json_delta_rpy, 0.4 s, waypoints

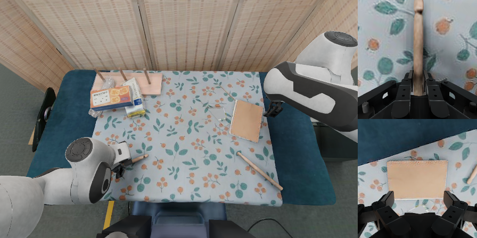R 581 -348 181, 0 0 -100, -96 29 0, 85. L 333 277 29, 0 0 -100, -91 -42 0, 16. Camera 254 3 766, 40 3 -92, 5 -100 -1

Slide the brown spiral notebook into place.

{"right": {"position": {"x": 9.2, "y": -67.5, "z": -101.4}, "rotation": {"roll": 0.0, "pitch": 0.1, "yaw": 0.0}}, "left": {"grip": 0.34}}
